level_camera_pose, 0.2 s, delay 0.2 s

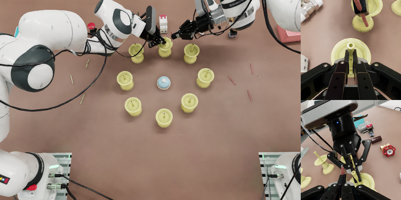R 72 900 610, -89 44 -15, 3 39 92, 3. L 23 957 622, 71 71 -1, -1 0 -100, 8. Camera 1051, -4 95 32, 100 4 0
R518725402411544485503539592003 L506739406571571499499500400008

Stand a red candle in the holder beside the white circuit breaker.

R517721406410540485501537593000 L505740406571571499499500400000
